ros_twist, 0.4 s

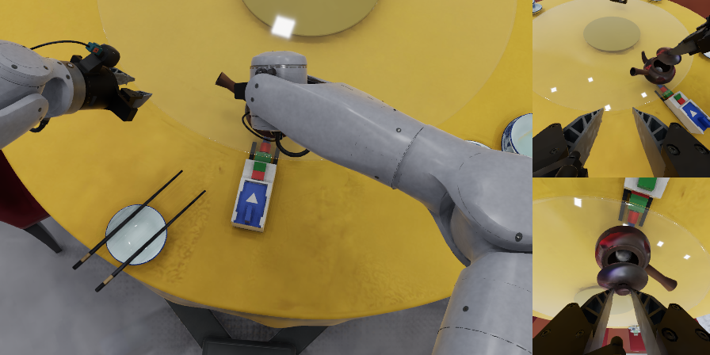R 561 -31 156, 50 5 -86, -10 99 0, 23. L 518 208 192, 47 -39 -79, -63 -78 1, 43. Camera 130 -48 940, 31 3 -95, 8 -100 0

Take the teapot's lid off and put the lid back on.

right_twist: {linear: {x: -0.001, y: -0.002, z: -0.095}, angular: {x: 0.00, y: 0.00, z: 0.00}}
right_gripper: {position: 0.011}
left_twist: {linear: {x: 0.000, y: 0.000, z: 0.000}, angular: {x: 0.00, y: 0.00, z: 0.00}}
left_gripper: {position: 0.043}
